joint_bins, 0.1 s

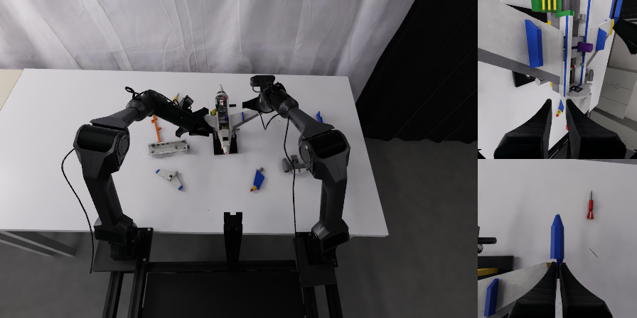R joints 16 117 -90 -13 40 26, 481 -124 133, 52 5 -85, 9 -100 0, 3. L joints -12 111 -73 -58 61 17, 363 71 136, 3 -74 -68, 8 -67 74, 16. Camera -191 -29 918, 49 -1 -87, 2 -100 2

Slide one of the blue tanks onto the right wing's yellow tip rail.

128 126 131 127 127 129 0 128 128 128 128 128 128 41
